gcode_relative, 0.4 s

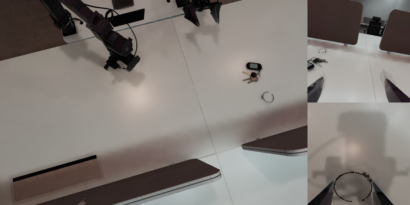R 272 -76 47, 16 12 -98, 59 -81 0, 53. L 248 308 160, 100 3 0, 3 -98 18, 88. Camera 637 -35 829, -18 5 -98, 27 96 0

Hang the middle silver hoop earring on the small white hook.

T1 G91 G1 X1.2 Y-0.8 Z2.1 A-0.1 B0.1 C0.0 S47.8
